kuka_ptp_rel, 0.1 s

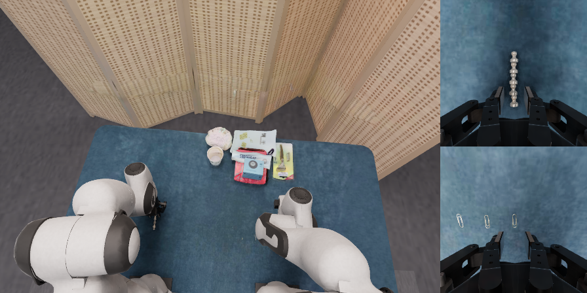R joints -6 -14 3 -174 0 146 -48, 237 -264 67, -24 -1 -97, 1 -100 0, 30. L joints -23 6 26 -160 -6 150 140, 306 276 24, -26 -3 -97, -8 100 -1, 29. Camera 71 -30 1185, 44 3 -90, 6 -100 0

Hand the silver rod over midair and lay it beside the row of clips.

R: PTP_REL {A1 0.00, A2 0.00, A3 -0.07, A4 0.00, A5 0.00, A6 0.00, A7 0.00}
R: GRIP(29.7)
L: GRIP(26.2)
